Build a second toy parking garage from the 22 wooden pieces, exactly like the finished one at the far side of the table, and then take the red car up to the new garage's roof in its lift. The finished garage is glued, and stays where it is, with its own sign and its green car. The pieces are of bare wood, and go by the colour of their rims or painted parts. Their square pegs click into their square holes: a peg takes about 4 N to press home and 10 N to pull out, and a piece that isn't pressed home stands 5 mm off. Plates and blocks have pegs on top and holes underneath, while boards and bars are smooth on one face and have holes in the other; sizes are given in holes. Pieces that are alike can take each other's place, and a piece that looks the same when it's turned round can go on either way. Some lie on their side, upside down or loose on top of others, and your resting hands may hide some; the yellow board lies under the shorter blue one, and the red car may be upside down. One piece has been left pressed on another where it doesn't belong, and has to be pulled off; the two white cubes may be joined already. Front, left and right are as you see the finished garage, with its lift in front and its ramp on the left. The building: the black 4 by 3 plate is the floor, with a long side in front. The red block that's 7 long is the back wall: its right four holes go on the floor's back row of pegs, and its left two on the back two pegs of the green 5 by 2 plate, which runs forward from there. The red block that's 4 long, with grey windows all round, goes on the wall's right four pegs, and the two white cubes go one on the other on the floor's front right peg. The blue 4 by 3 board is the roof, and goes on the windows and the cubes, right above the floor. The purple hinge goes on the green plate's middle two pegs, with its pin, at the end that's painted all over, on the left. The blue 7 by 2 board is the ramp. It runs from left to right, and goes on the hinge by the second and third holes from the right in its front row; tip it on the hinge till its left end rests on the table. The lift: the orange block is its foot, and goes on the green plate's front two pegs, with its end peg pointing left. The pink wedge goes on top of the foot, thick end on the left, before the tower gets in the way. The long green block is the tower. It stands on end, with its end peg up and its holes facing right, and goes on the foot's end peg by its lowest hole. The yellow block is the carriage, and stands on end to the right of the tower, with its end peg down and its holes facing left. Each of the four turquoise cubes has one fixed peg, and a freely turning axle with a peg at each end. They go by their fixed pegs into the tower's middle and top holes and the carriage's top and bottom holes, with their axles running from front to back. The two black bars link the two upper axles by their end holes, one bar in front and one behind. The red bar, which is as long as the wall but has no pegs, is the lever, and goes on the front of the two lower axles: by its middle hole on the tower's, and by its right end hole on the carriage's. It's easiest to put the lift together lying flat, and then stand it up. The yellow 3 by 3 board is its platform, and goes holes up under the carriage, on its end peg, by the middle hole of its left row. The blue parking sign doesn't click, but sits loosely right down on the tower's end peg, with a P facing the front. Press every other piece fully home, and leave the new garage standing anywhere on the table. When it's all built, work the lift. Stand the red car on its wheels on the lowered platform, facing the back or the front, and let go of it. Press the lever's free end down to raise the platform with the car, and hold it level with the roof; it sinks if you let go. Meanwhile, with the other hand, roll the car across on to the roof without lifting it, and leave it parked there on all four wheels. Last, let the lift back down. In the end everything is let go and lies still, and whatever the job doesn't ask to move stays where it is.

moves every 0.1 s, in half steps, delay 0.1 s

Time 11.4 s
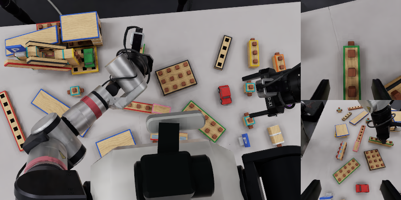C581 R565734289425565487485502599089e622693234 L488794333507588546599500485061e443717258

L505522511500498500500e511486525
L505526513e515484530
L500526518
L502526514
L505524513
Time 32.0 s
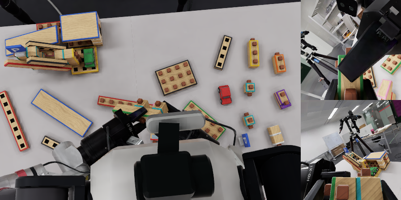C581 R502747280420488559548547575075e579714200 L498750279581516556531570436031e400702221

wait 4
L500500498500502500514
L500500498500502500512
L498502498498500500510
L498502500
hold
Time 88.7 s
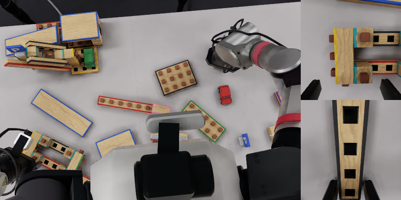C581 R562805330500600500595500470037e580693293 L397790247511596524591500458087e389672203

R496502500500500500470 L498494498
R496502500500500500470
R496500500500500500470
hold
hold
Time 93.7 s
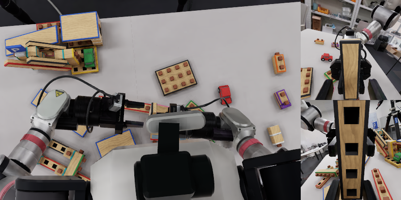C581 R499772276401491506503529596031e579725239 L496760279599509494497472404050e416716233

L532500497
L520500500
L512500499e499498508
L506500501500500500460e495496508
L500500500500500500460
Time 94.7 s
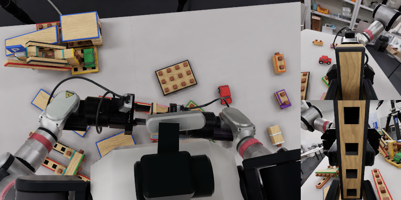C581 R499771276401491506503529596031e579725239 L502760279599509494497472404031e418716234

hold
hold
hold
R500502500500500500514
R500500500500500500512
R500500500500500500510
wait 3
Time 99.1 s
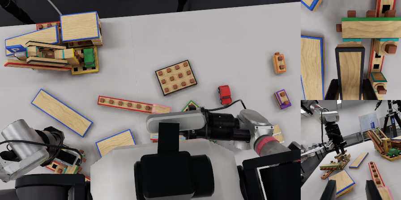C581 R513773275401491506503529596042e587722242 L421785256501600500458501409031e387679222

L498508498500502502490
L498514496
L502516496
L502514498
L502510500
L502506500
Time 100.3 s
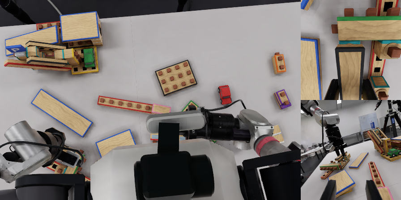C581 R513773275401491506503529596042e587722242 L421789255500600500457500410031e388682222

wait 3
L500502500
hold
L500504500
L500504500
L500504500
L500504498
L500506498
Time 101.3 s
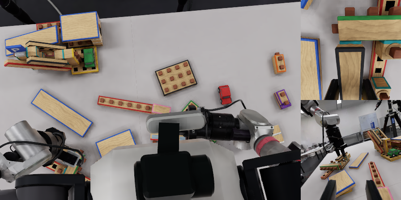C581 R513773275401491506503529596042e587722242 L421790256500600500457500410031e388683222

L500506500
L500506500
L500506498
L500506498
L500506498
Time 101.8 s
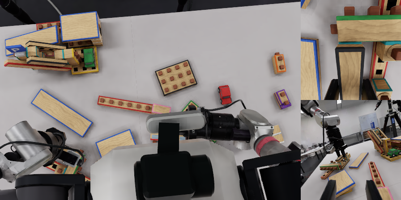C581 R513773275401491506503529596042e587722242 L421791256500600500457500410031e389683222

L500506498
L500506498
L500506498
L500504498
L500504500
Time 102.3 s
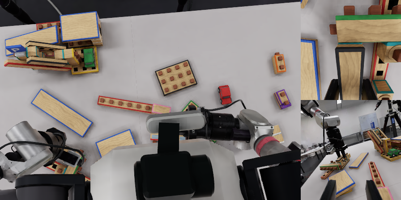C581 R513773275401491506503529596042e587722242 L421792256500600500457500410031e389684222

L502504500
hold
L500504498
L500504498
L500504498
L500500500
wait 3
R500500502490500495500 L500500500500500500514
R500500504479500492500 L500500500500500500514
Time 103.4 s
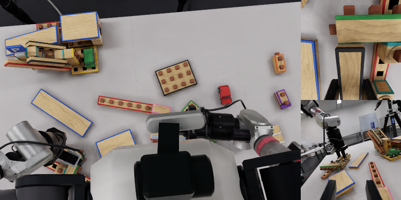C581 R513773275401492506503531595042e588722242 L421792256500600500457500410031e389684222

R498500502458500483500 L500492500500500500512
R495502506442502478500 L500484498
R497500506434506475500 L500468500500502500500
R497500508427508472500 L502456500500504500500
R495500506425512472500 L515458508500522500500
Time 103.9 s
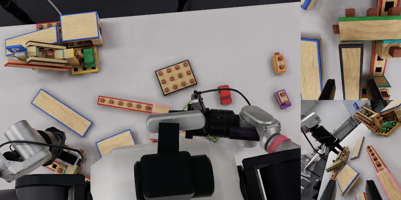C581 R513774277401511508514566574042e599716240 L421789256500600501456500410044e388682222

R493500509427516470500 L529468515498538500500
R493502507429524470500 L545486527500560500500
R495502510433528471500 L556500536500578500500
R495504508433532473505 L568508539500584500500
R495506512437536471505 L568510543500586500500
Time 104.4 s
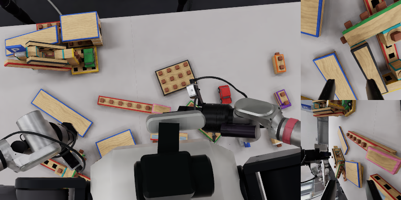C581 R512776280412547508547588502043e610703257 L432783262500600500417500445044e389683230

R493508507439540471505 L568510541500586500500
R495508510441542472500 L566510541500586500500
R495510510445548470500 L566510541500586500505
R495512512447552468500 L566510541500586500505
R491514505449556470500e447484559 L568510541500586500500
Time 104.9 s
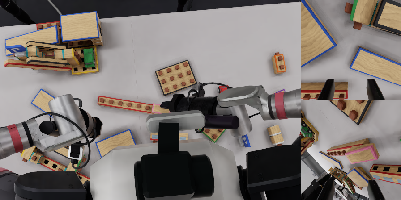C581 R512779284433574508553554435048e604692280 L449786273500600500403500524047e398693246

R493514509455558471500e447494545 L566512541500586500500
R491516507461562472500 L566512543502586500500
R491516509463566470500 L566510543502586502500
R491516509469562473500 L566510541500586502500
R491514513476558475500 L566510541500586500500
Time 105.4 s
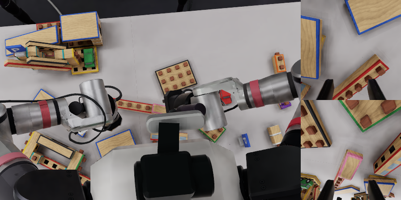C581 R512784286459591506516513402048e592693289 L465788283500600500445500583048e410697262

R493510507484542482500 L560510539500578500500
R494506501489526489500 L554508536500572500500
R496504500494512495500 L537506526502550500500
R494500499e501508492 L524504517502530500500
Re505508492 L510504505500516502500
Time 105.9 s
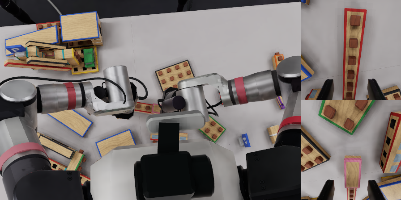C581 R511787288475597504484500401048e584697290 L480790292501600500509500600048e425697275

hold
hold
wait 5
L500506498
L500512498
L500526496
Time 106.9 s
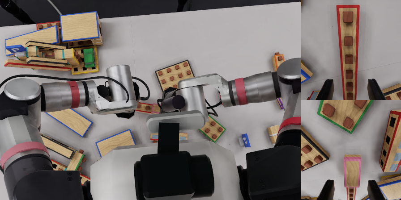C581 R511786288475597504484500401048e585698289 L481792293500600500516500599048e427697275

L500536496
L498540496
L498538498
L500530498
L500520498
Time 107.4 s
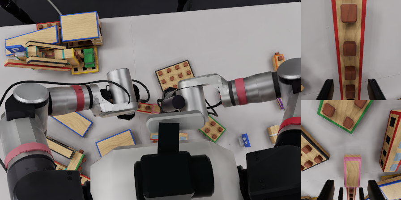C581 R511786288475597504484500401048e585698289 L481800292500600500516500599048e430701274

L500510500500498498460
L500504500500498500460
L500500500500500500466
L500500500500500500469
L500500500500500500469
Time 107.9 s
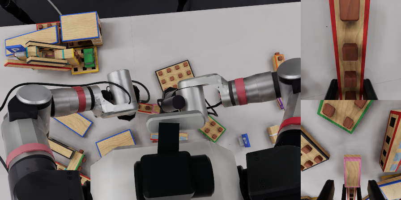C581 R511786288475597504484500401048e585698289 L481802292500600500516500599031e431702273

L500500500500500500469
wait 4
R498506500
R496512500
R490522497
R488532497
R490536497
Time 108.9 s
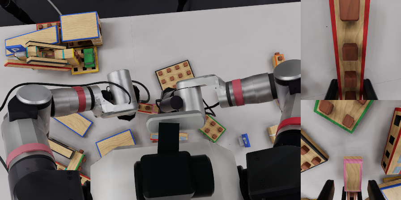C581 R509790288475597504484500401048e583700288 L481802292500600500516500599031e431702273

R492538499
R494528499
R496518498
R498510498500500500460
R500504498500500500460
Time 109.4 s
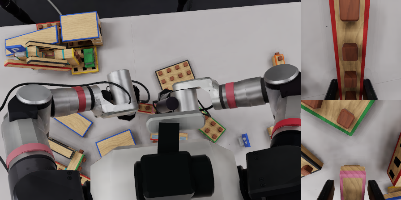C581 R507797288475597504484500401041e579703286 L481802292500600500516500599031e431702273

R500500498500500500467
R500500500500500500470
R500500500500500500470
R500500498500500500470
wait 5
R500498500
R500496500
R500492500
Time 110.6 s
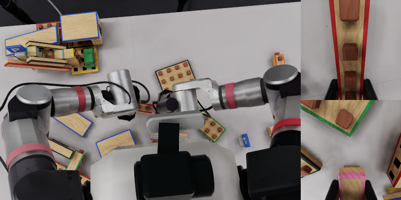C581 R507797288475597504484500401031e579703286 L481802292500600500516500599031e431702273

R500490500
R498488500
R496482502 L494502501
R494478501 L494504501
R496482502 L496502502
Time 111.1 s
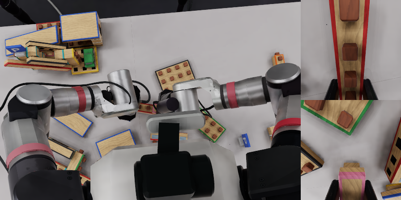C581 R508795288475597504484500401031e580702287 L482802292500600500516500599031e431702273

R500486504
R499492506
R500496504
R500498504
R499498506
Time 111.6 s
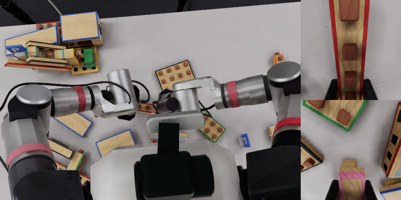C581 R507792287475597504484500401031e580701287 L481802292500600500516500599031e431702273

R499498506
R499498506
R502500504
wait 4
R502492500
R506484499
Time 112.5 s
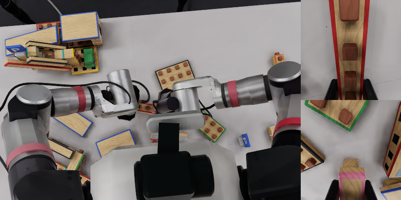C581 R508792288475597504484500401031e581701288 L481802292500600500516500599031e431702273

R520472502500504500490
R535466508500508500490
R564472525498520498490 L500498500
R585480537496528496490 L498494500
R604492547496536496490 L494482501
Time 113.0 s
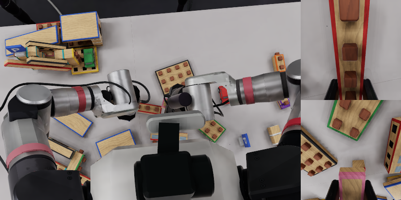C581 R515785291476597506477500403031e589696288 L481802292500600500516500599031e431702273

R611498552498540498490e576470466 L489470505
R619502555498542498490e573472461 L479458508
R617502555498542498490 L469452509
R619502557498542496490 L450456513
R619502557498542498490 L440462516
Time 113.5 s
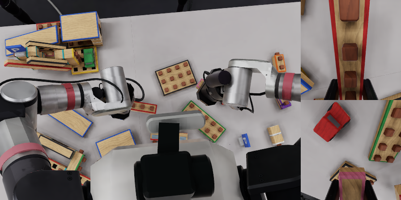C581 R544784305482598512444500417031e607687281 L477794292500600500516500599031e425697274

R617502557500542498490 L448474513
R619502557500542498490 L467484511
R619500557502542500490e525486474 L485492506
R620500559502542500490e520492478 L495496506
R619502555502542500490 L502498502
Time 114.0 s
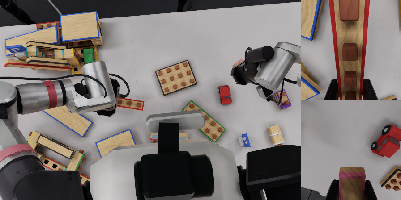C581 R578784323489598519415501447031e615679275 L466789294499600500516500599031e416691273

R618500559504542500490 L500498504
R615504555504542500490 L500498504
R609506552504540502490
R578512539502530502490
R557514528502522502490
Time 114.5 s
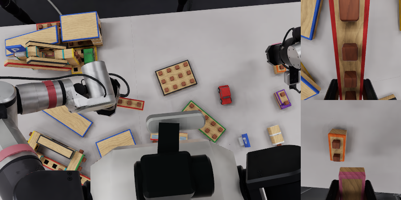C581 R607785337496597525402501480031e616680274 L466788294500600500516500599031e416691273

R525516513500510502490
R512514501
R498510496
R500504496
R498504496
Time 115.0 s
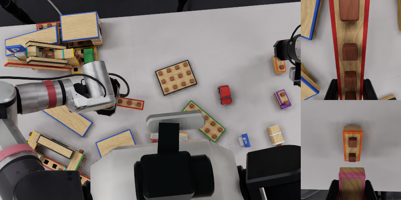C581 R613787340497597526401500487031e613684275 L466788294500600500516500599031e415691273

R498504496
R498504496
R498502498
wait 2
R499504488
R503508476
R508516463
R509520457
R505520470
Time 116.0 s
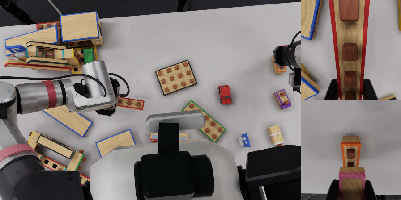C581 R613790335497597525401500487031e615684273 L466788294500600500516500599031e415691273

R503518488
R500514498
R500510498
R500504502
R500504502
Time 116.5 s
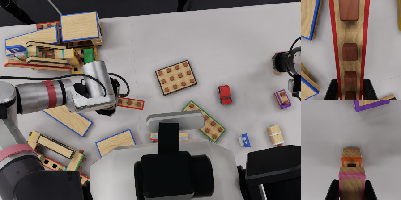C581 R614793332497597525401500487031e615685272 L466788294500600500516500599031e415691273

hold
hold
hold
R500502500
hold
hold
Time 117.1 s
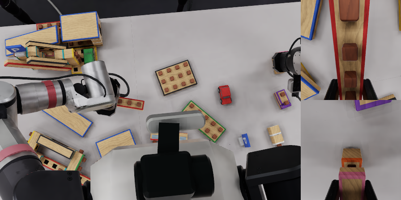C581 R614794332497597525401500487031e614686272 L466788294500600500516500599031e415691273

hold
hold
R500500502500502500490
R500500502500504500490
hold
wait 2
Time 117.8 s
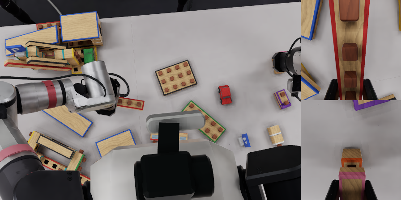C581 R614794332497597525401500489031e614686272 L466788294500600500516500599031e415691273

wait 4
R500502498
R500504498
R500504498
R502504498
R502506498
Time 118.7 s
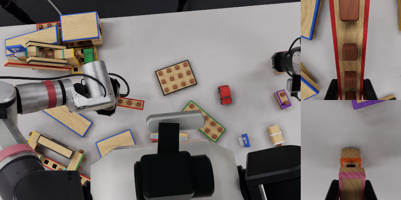C581 R614794332497597525401500489031e614686272 L466788294500600500516500599031e415691273

R500506498
R502506498
R502504500
R502504500
R502504500
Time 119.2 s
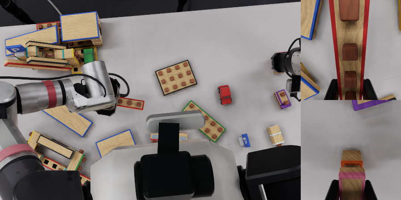C581 R614796332497597525401500489031e613688272 L466788294500600500516500599031e415691273

R502504498
R500506498
R500508498
R500508498
R500506496
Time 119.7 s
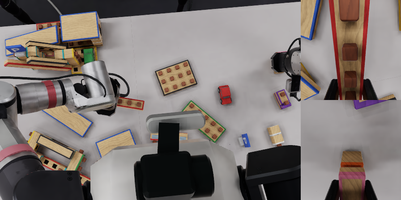C581 R614796333497597525401500489031e613689272 L466788294500600500516500599031e415691273

R500506496
R500506496
R500506496
R500504496
R500506496
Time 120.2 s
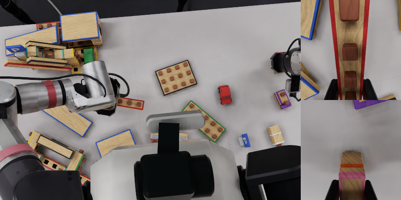C581 R614797333497597525401500489031e612689272 L466788294500600500516500599031e415691273

R500506496
R500508496
R500500500
R500500500
R502492500
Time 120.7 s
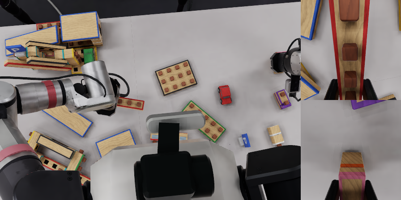C581 R613797333497597525401500489031e613689272 L466788294500600500516500599031e415691273

R502490500
R504494500e502496498
hold
hold
hold
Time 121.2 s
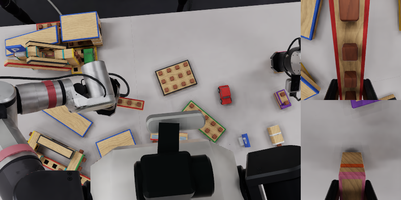C581 R613796333497597525401500489031e613688272 L466788294500600500516500599031e415691273

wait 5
R500502500
R500504500
R500504500
R498504500
R498504500
R498504500
